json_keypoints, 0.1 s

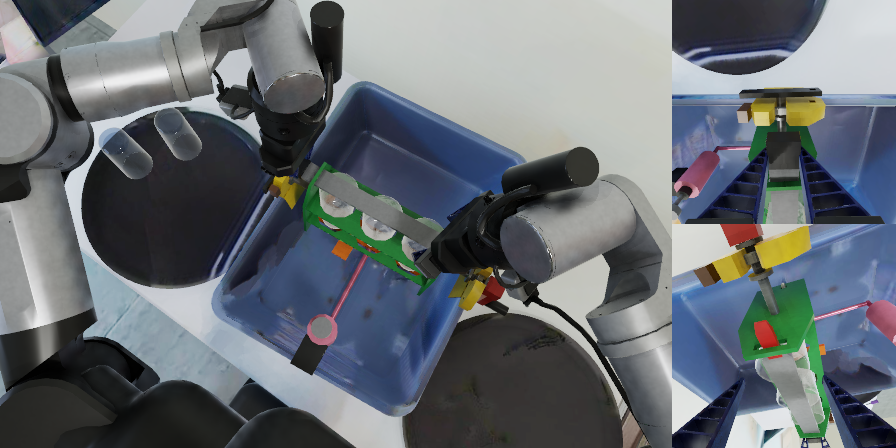R 420 1 240, 1 26 -96, -98 17 3, 79. L 403 241 220, -5 1 -100, 100 7 -5, 30. Camera 190 22 935, 23 16 -96, 57 -82 0
{"right": {"points": [417.9, -30.5, 356.1, 468.1, -7.3, 238.7, 371.0, 9.8, 242.1]}, "left": {"points": [409.6, 239.9, 339.6, 428.1, 242.9, 218.5, 378.4, 239.2, 221.1]}}

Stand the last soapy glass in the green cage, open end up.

{"right": {"points": [417.8, -30.4, 356.2, 468.1, -7.2, 238.8, 370.9, 10.0, 242.1]}, "left": {"points": [410.0, 232.2, 339.6, 413.7, 233.9, 219.3, 393.8, 232.4, 220.3]}}
